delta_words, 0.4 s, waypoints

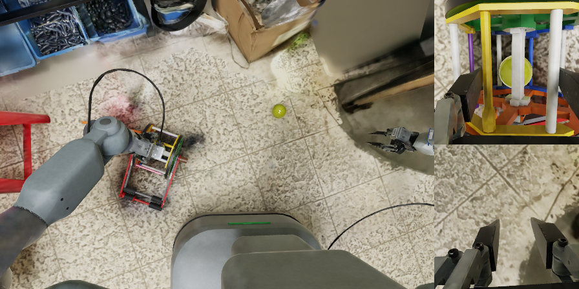R 669 872 65, -40 91 14, 33 0 94, 33. L -147 927 22, 26 96 -9, -34 0 -94, 68. Camera 1105, 9 100 5, 100 -9 0

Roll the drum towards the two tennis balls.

R right 0 tipaway 0 open 1 L right 3 up 57 away 1 tipaway 0 close 41
